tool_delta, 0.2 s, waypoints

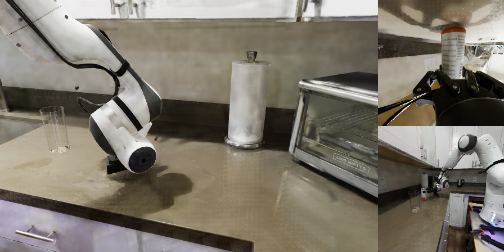R -266 324 828, -47 10 88, -88 0 -47, 58. Camera 426, 0 37 93, 100 0 0

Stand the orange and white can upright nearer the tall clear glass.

R508500502500500500460
